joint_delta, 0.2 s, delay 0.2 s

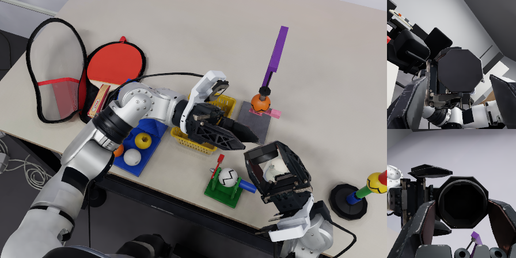R joints -25 -21 -1 19 20 -56 47, 291 -73 262, 25 74 62, 39 -67 64, 50. L joints -65 30 -25 34 -85 59 -56, 298 -40 261, -13 -97 22, -68 25 69, 63. Camera 74 -59 687, 43 21 -88, 44 -90 0

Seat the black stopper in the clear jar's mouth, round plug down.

R500500500500500500500493 L494473509488480501551499
